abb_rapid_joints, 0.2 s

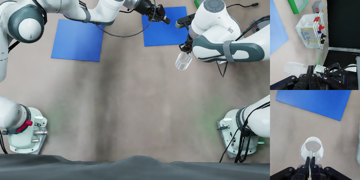R joints 37 -11 3 -151 1 141 15, 326 -261 165, 0 1 -100, 37 -93 -1, 6. L joints -20 53 -34 -80 -58 135 25, 468 -158 201, -33 -87 -36, -12 -34 93, 0. Camera -172 1 1146, 29 0 -96, 1 -100 1
T_ROB_R: MoveAbsJ [36.5,-11.0,2.9,-151.3,0.7,140.7,15.3], vmax, fine, tool0;
T_ROB_R: g_MoveTo 5.5;
T_ROB_L: MoveAbsJ [-20.0,53.4,-34.5,-79.9,-58.4,134.5,24.9], vmax, fine, tool0;
T_ROB_L: g_MoveTo 0.0;

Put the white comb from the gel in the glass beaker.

T_ROB_R: MoveAbsJ [36.3,-10.2,3.4,-150.9,0.2,140.6,16.7], vmax, fine, tool0;
T_ROB_R: g_MoveTo 0.2;
T_ROB_L: g_MoveTo 0.1;
